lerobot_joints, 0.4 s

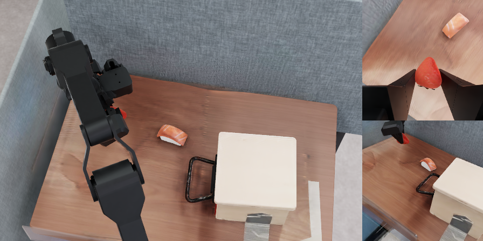R joints 32 133 121 -75 20 88, 422 197 67, 21 -27 -94, -83 -56 -3, 33. Camera -189 -60 1107, 51 9 -86, 17 -98 0
{"j1.pos": 32.1, "j2.pos": 133.1, "j3.pos": 120.6, "j4.pos": -75.2, "j5.pos": 19.7, "j6.pos": 88.0, "grip.pos": 39}

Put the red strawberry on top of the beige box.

{"j1.pos": 26.9, "j2.pos": 122.8, "j3.pos": 117.6, "j4.pos": -79.6, "j5.pos": 19.4, "j6.pos": 86.4, "grip.pos": 32}
